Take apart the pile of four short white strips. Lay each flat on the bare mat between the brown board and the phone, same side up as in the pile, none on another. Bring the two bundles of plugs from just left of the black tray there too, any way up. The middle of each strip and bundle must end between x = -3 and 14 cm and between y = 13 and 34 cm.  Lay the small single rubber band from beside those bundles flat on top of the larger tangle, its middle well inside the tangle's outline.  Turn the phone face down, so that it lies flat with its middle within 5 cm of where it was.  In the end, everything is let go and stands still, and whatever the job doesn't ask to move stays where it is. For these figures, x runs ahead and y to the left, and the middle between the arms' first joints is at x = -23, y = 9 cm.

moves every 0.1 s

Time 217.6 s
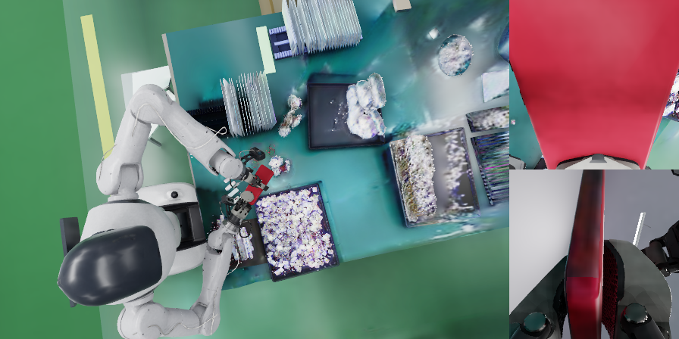C582 R499802266556488582448418524014e447798138 L506802275552582476565444449102e421709333

L501500500500500500486
L500500500500500500486
L500500500500500500486
L500500500500500500486
L500500500500500500486
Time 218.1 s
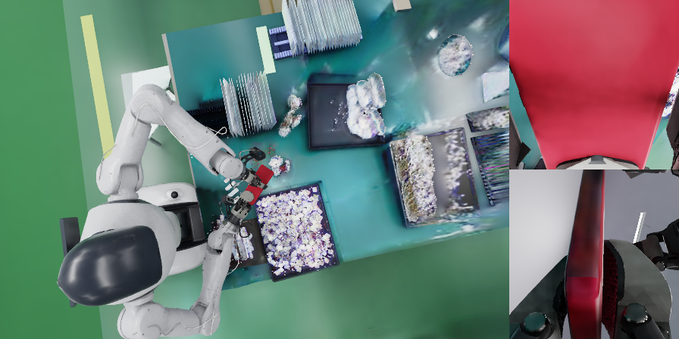C582 R499801266556488582448418524014e447798138 L506802275552582476565444449078e421709333

L500500500500500500486
L500500500500500500486
L500500500500500500486
L500500500500500500493
L500500500500500500493
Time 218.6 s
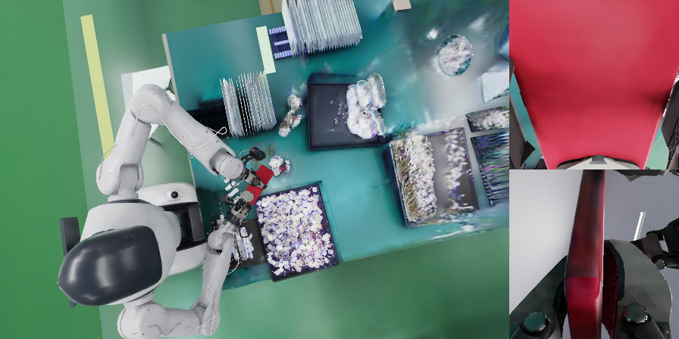C582 R499801266556488582448418524014e447798138 L506802275552582476565444449075e421709333

L500500500500500500493
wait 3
R500500500500500500527
R500500500500500500527
R501501500500500501521
R501502500500500501505
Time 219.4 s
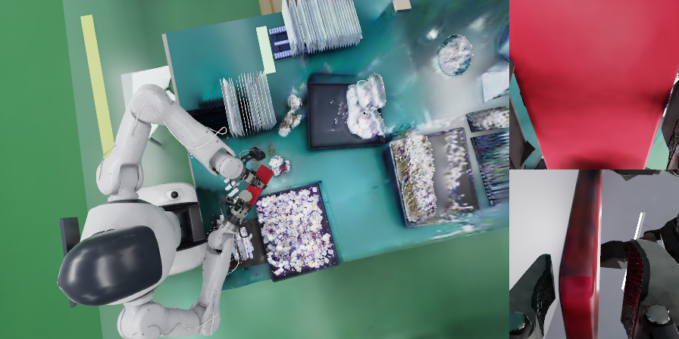C582 R499801266556488582448418523039e447798138 L506803275552582476565444449075e421709333

hold
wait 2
R494502489
R487503479
R482506471e501487472
R478508470e503482470
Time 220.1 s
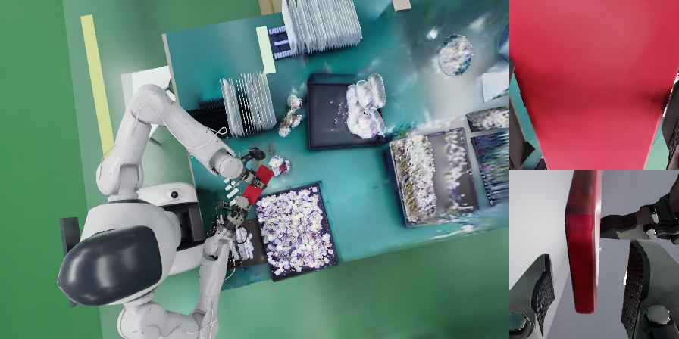C582 R494802258556487582448418523039e446795130 L506803275552582476565444449075e421709333

R481507473
R490500472504500505500 L492503507502503501490
R497495468509502510500 L483506513504506503490
R503494469510503512500e500484479 L476509520505509505490
R508493473510503512500e504483483 L475510522506511506490
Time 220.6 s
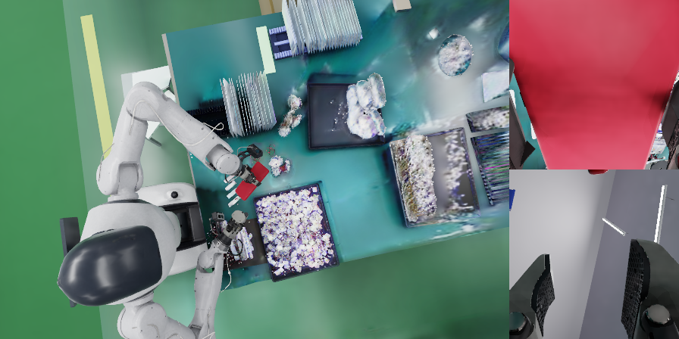C582 R491800244560485578461409512039e444789119 L499806281545586476561451438075e417708336

R505495484506501506500 L483507518505507505490
R506496484507501507500 L482507517506508505490
R508495481510501512500 L477508520507513506490e488500505
R507496486506501507500 L484506515505508504490e491502505
R507495487507502507500 L486505514505507504490
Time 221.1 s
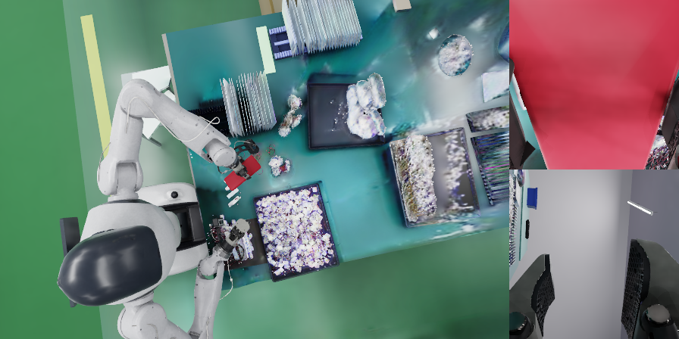C582 R495798236564483575475403500039e443785114 L489809289533592479553463424075e412707337

R509494483510502511500 L479507518507512507490
R510493479511503512500 L475510523509514508490
R511493478512503512500 L477509523509514507490
R510493479512502512500 L476509523509514508490
R511493479511502512500 L475510524509514508490e499496498
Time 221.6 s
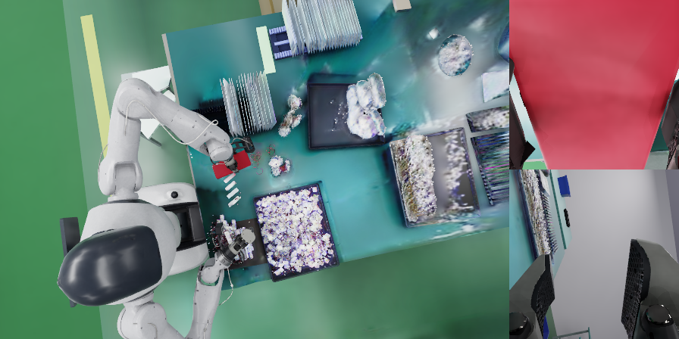C582 R500794226571483569496402479039e440782109 L476814300514598487534483408075e412703335

R511493479511503512500 L474511524509513507490e498498500
R510493480511503512500 L474512522508513507490
R506495487507501507500 L482508514505508505490
R506495488506501505500 L483510514505506505490
R508495485507502508500 L478515518506509505490
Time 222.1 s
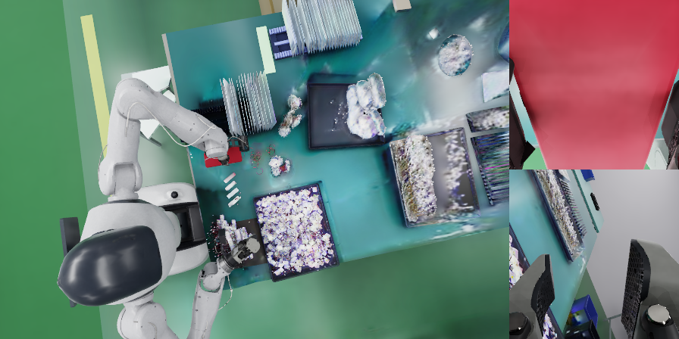C582 R504792218576484563512408463039e438779105 L466819309504600498517497401075e412702334

R507494484507502508500 L476517519505509506490
R508492483508502507500 L479524514503505504490
R509493483508502507500 L484529511
R508494484506501507500 L484529509e501520511
R505495489504501504500 L489520506e498516510
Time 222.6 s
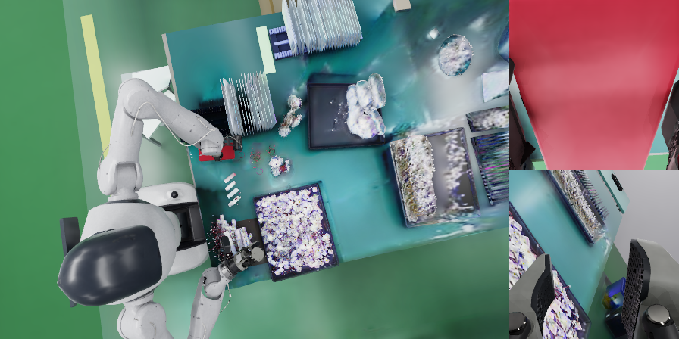C582 R507790210579487559523416451039e436774101 L458831316500600502510502401075e414706336

R505494490503501502500 L496516502
R504496492503500503500 L500516501
R504496492 L498516501
R504495493502501501500 L498513501
R504496494e494501497 L499510501
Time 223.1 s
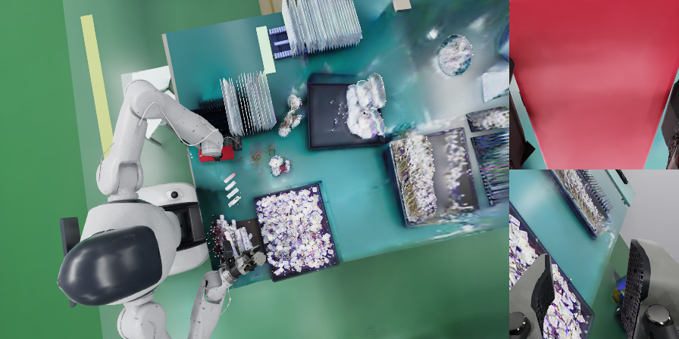C582 R509788207580488558526419447039e435772099 L457838316500600501511501401075e416711337

R502496497e494502498 L500506501
L500505500
L501506500
L500507500
L500507500
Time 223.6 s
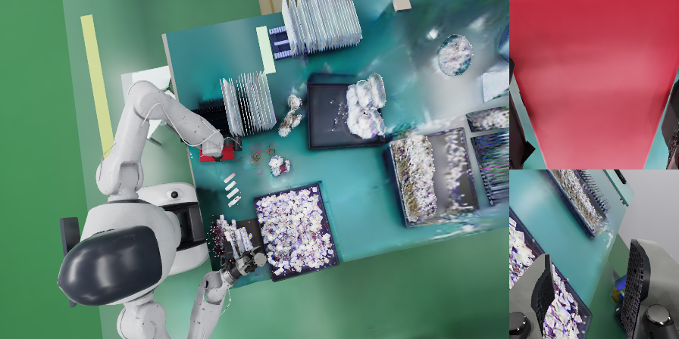C582 R509788206581487558526419447039e433772099 L457841316500600501511501401075e418713337

L500506500
L500504500500500500518
L499502500500500500518
L499501500500500501513
hold
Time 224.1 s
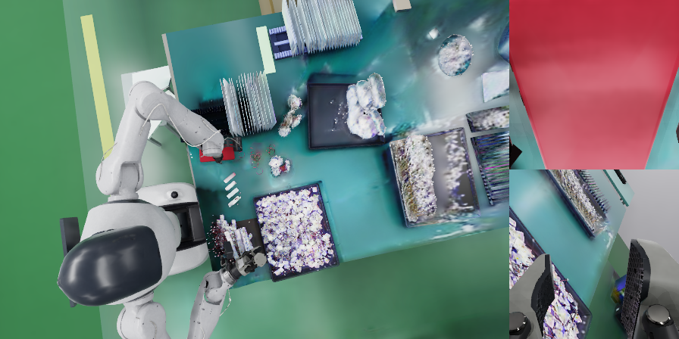C582 R509788206581487558526419447039e433772099 L457842316500600501510501401091e418713337

Le497503502
Le497503503
hold
hold
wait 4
L501490500
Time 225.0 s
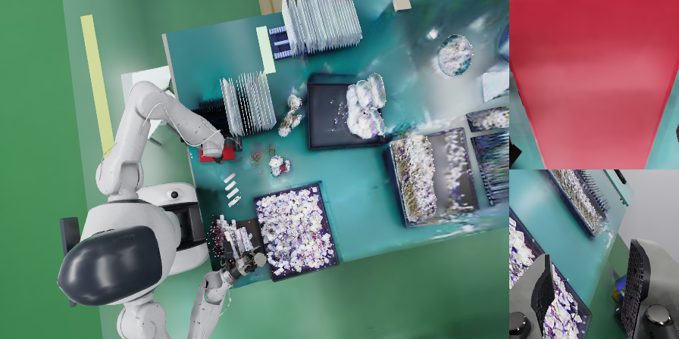C582 R509788206581487558526419447039e433772099 L457842316499600501510501401091e418714338

L503480499
L514475494500504499500
L522476490500509499500
L530485487500515499495
L533495487500517499495e522501488
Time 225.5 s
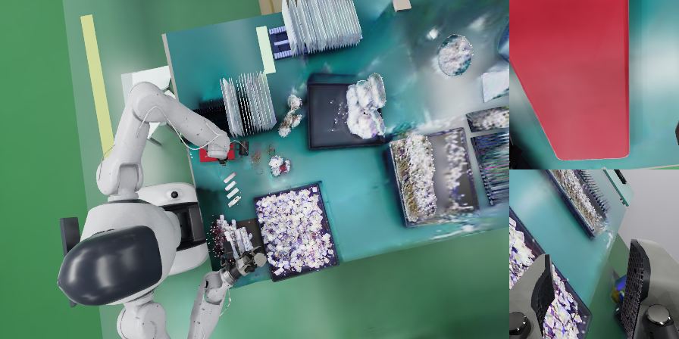C582 R509788206581487558526419447039e433772099 L466832312499600501495501400089e421709334

L528502488500518500489e523506488
L526503488500518500492
L525502488501517500488
L525502488500517500492
L524502489500518500488
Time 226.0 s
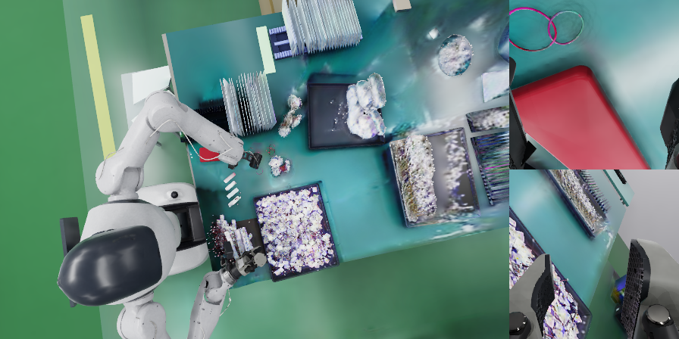C582 R509788206581487558526419447039e433772099 L478833306500600501466500406073e431711327

L524502490501518500492
L524502489500518500488e515509489
L524502489500517500491e514511491
L525503488500517500487
L526502486500518500491
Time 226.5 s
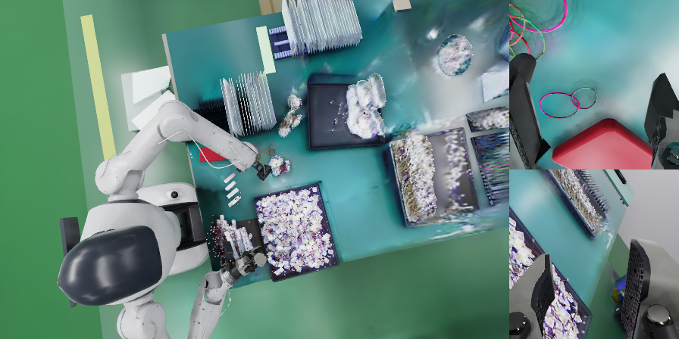C582 R509788206581487558526419447039e433772099 L492834300500600501435500424054e440715320

L526502487500516499489
L524502489500513499493
L519502491500510500500
L512501494500506500500
L510501495500503500500
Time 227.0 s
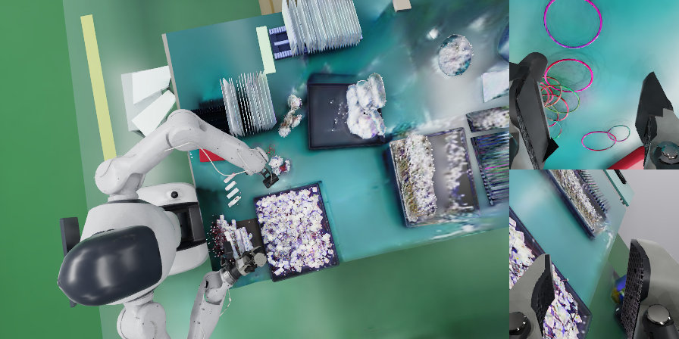C582 R509788206581487558526419447039e433772099 L501835296500600501422501437045e445719313

L510501495500503500500
L509501494
L507501496
L506501496500502500500e502507500
L506501496e502507500
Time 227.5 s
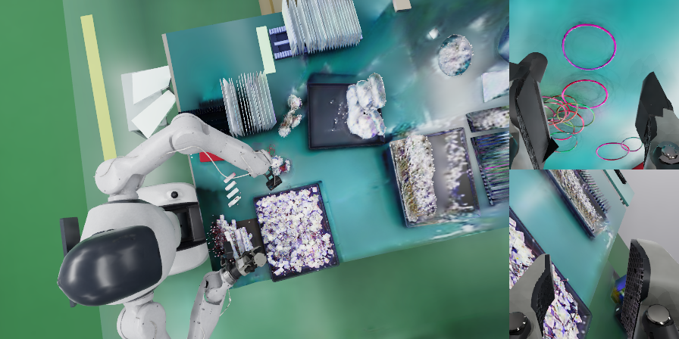C582 R509788206581487558526419447039e433772099 L505835294501600501420501440045e447721311

L506501495
L506501497500502500500
L503500497
hold
hold
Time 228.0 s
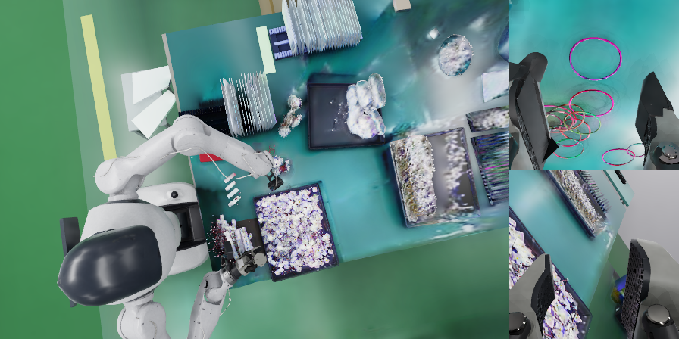C582 R509788206581487558526419447039e433772099 L507835293501600501419501441045e448723310

hold
L500507499
L499514500
L498516500
L499513501
L500509502
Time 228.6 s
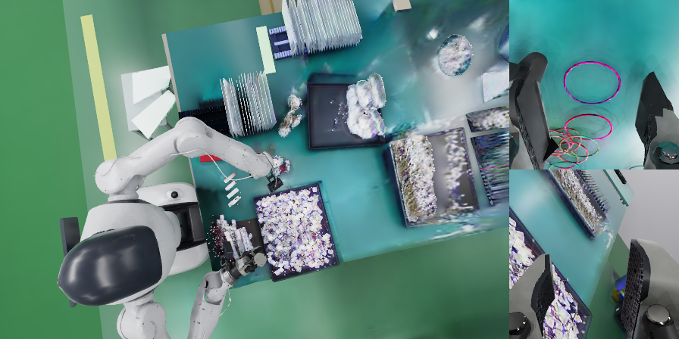C582 R509788206581487558526419447039e433772099 L507841292501600501419501441045e449726309

L499506502
L499503502
L499502502
L500502502
L500502502
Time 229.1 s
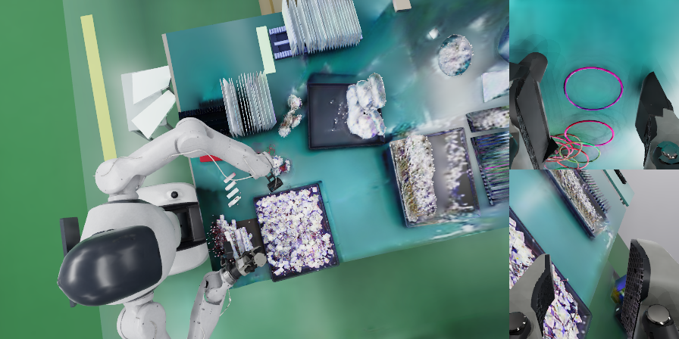C582 R509788206581487558526419447039e433772099 L507842293501600501419501441045e450727309

L499501501500500500492
L499501501500500500492
L499501502500499500484
L499501502500499500484
L499500502500500500484
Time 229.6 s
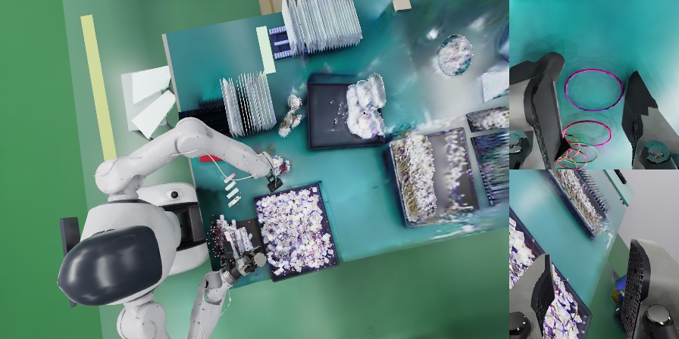C582 R509788206581487558526419447039e433772099 L507842292501600500419501441030e449727309

L499500502501500500484
L499499501501500500492
L499499501500500501492
L499494501500500501492
L501489501
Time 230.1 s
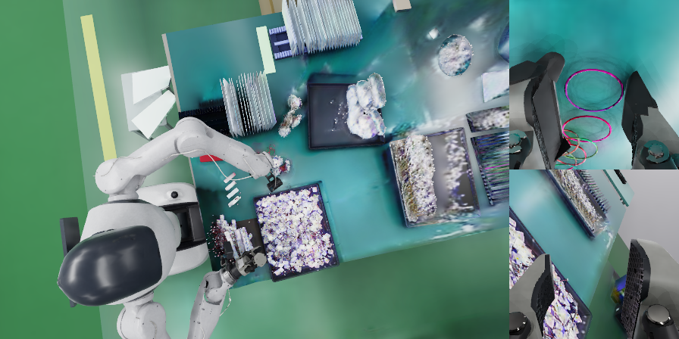C582 R509788206581487558526419447039e433772099 L507841293500600501419501441030e449726310

L501483500
L501480499
L501486498
L502493498e497499505
L500498498e498502505
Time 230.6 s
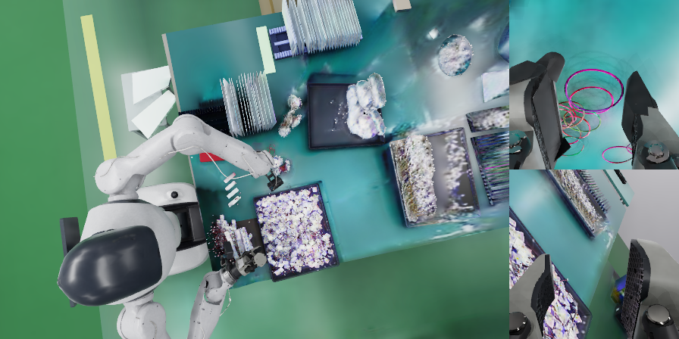C582 R509788206581487558526419447039e433772099 L507835294500600502419501441030e448723311

L500499498
hold
L500499498
hold
hold
hold
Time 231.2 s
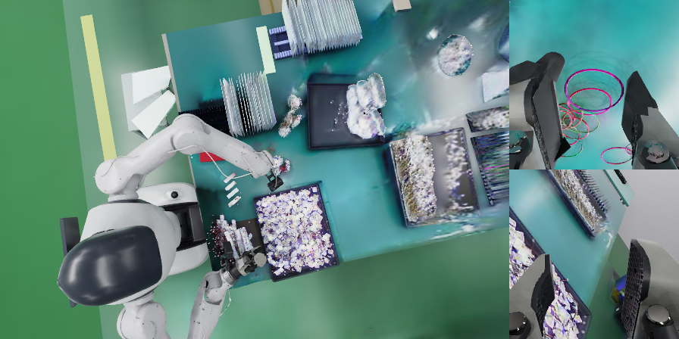C582 R509788206581487558526419447039e433772099 L507835293500600501419501441030e448723311

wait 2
L498500509
L495500517
L494500527
L493500528
L494500524
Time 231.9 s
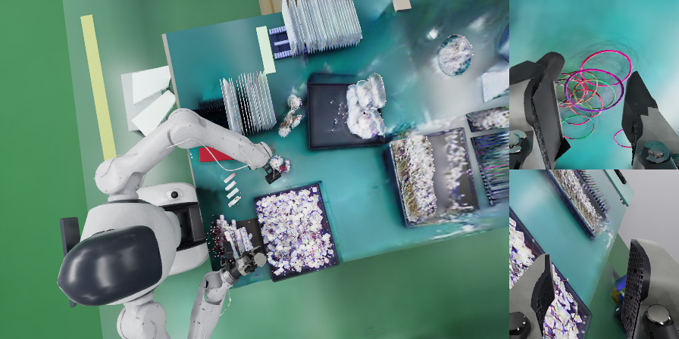C582 R509788206581487558526419447039e433772099 L504835302500600501419500441030e445723317

L496502518
L497504515
L497504513e495506509
L497505512e495506509
L498504507
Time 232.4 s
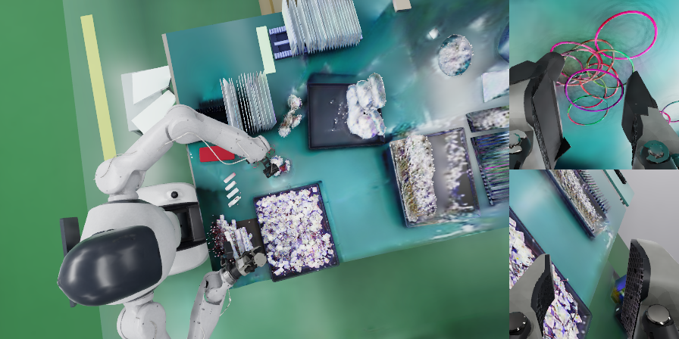C582 R509788206581487558526419447039e433772099 L503837308500600501419501441030e442724320

L500505504
L500506502
L500507502
L500507502
L501505501
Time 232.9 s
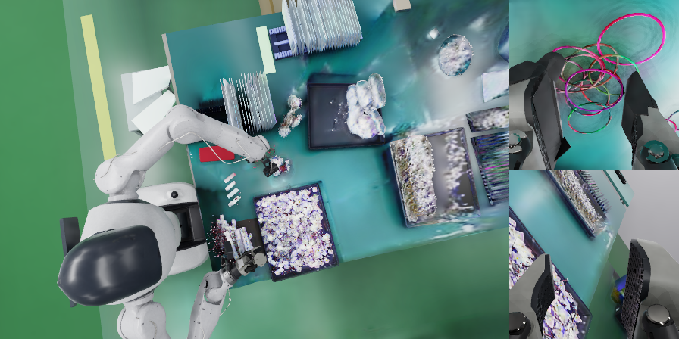C582 R509788206581487558526419447039e433772099 L502839309500600501419500441030e442726321

L501503501501500500514
L501501501500500499509
L500501501500500500505
hold
hold
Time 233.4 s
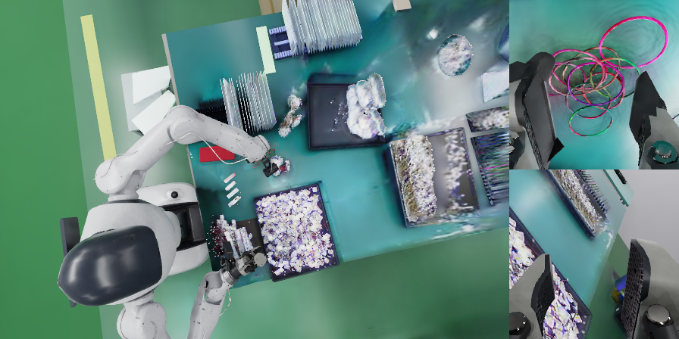C582 R509788206581487558526419447039e433772099 L503840309500600501419501441038e443726320

hold
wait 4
L500491500
L501483500
L504471499500500498515
L505465499500499497515
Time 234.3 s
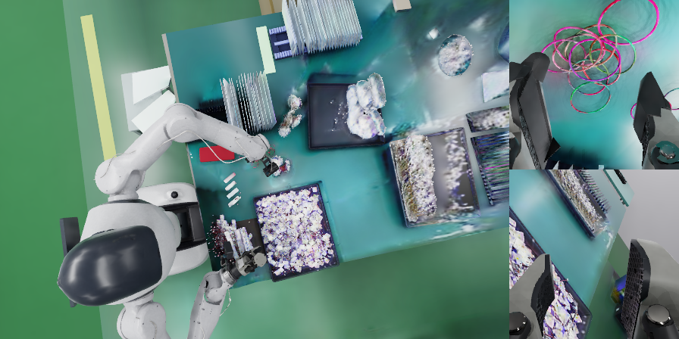C582 R509788206581487558526419447039e433772099 L502833310500600501419501441047e441722321

L517463495498498493535
L529464492497497489527
L532476490497498489526e496499504
L528488491498498492513e501507502
L521497493498498494507
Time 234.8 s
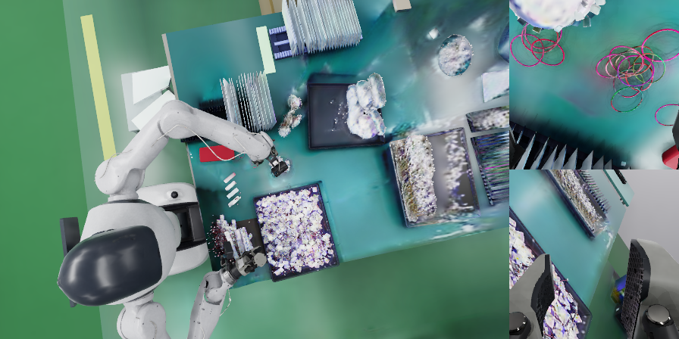C582 R509788206581487558526419447039e433772099 L515821306515599498423511437087e439719323

L517498495499499495500
L510498496
L509498496
L510499497499499498500
L510499496
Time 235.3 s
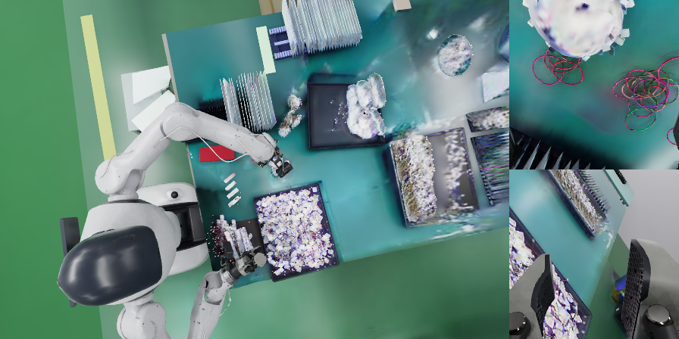C582 R509788206581487558526419447039e433772099 L520821305519598497424513436088e441721321

L508499497
L508499496499500498500
L508499497
L507499497
L506498497
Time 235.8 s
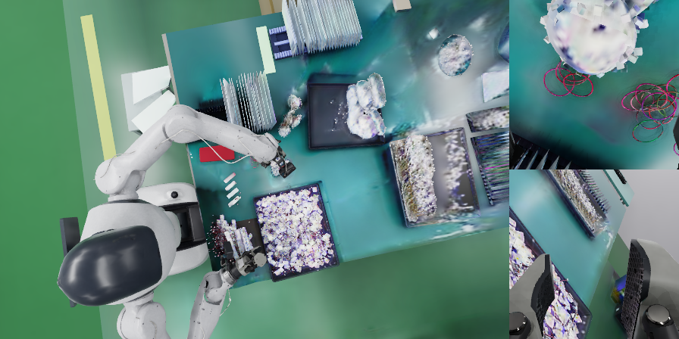C582 R509788206581487558526419447039e433772099 L523821304521598497425514436088e442722320

L503499498
hold
hold
L501499498
L501499498
hold
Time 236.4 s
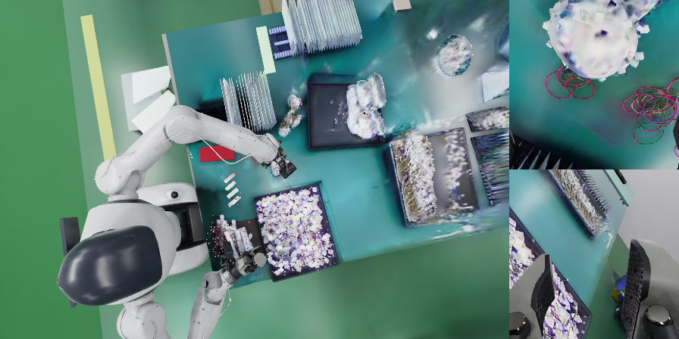C582 R509788206581487558526419447039e433772099 L524821304521598497425514436088e443722319

hold
hold
L501508500
L503517500
L504524500
L505527500
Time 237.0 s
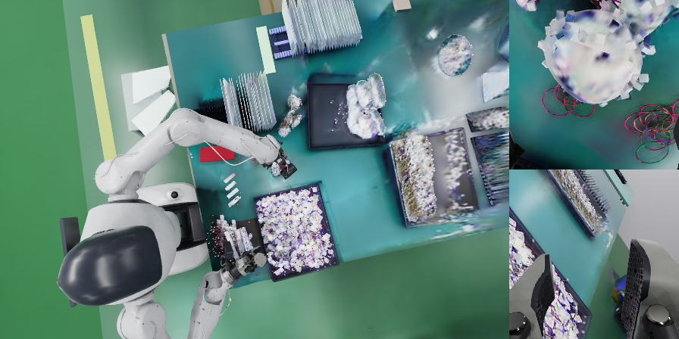C582 R509788206581487558526419447039e433772099 L526827303522598496425514436088e444726318

L504523500
L502519500
L501510501500500499494e500508501
L500504501500500499494e498504503
L500500500500500499488
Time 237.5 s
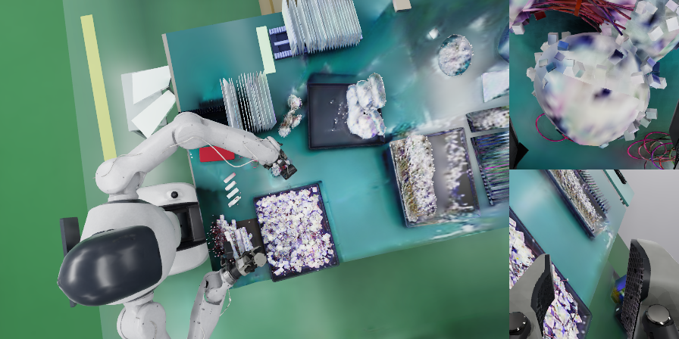C582 R509788206581487558526419447039e433772099 L527833303522597496425515436081e446731317

L500500500500500500488
L500500500500500500488
L501499501500500500488
L500500500500500500488
L500500500500500500488
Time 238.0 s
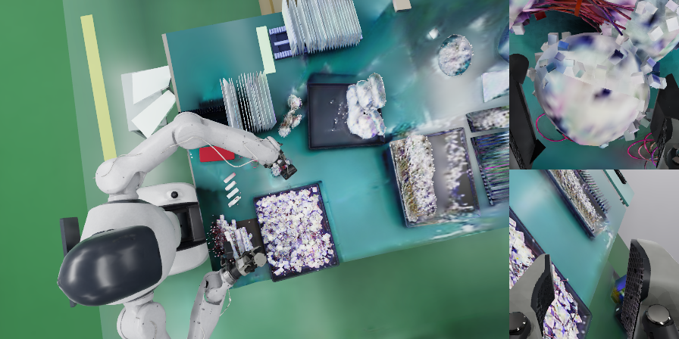C582 R509788206581487558526419447039e433772099 L527833303522597496425515436060e446731317

L500500500500500500488
L499500500500500500488
L499500500500500500488
L500500500500500500494
L500500500500500500494
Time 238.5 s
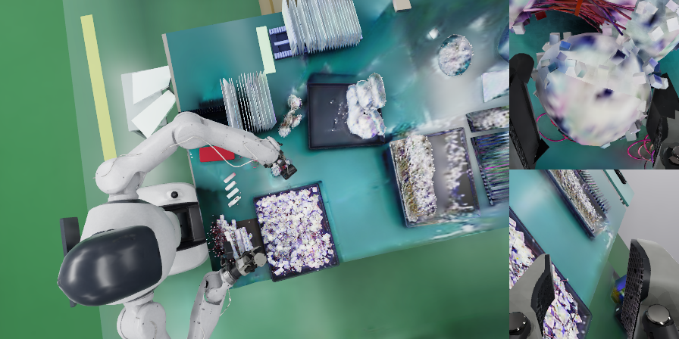C582 R509788206581487558526419447039e433772099 L527833303522597496425515436057e446731317

L499494501500500500494
L499488501500500500504
L499480503
L499475503
L500473503
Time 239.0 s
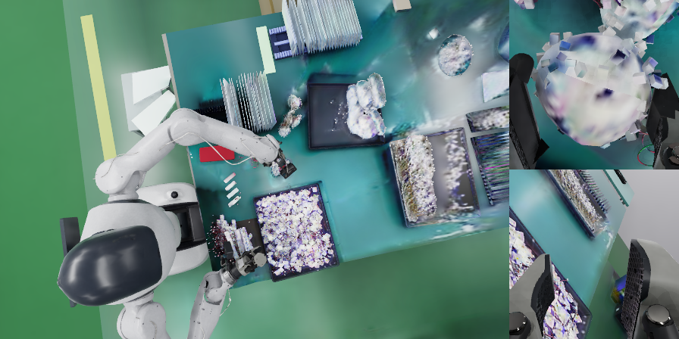C582 R509788206581487558526419447039e433772099 L525827304521598496425514436058e444727319

L500472502
L500482501
L502492501
hold
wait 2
L490498496
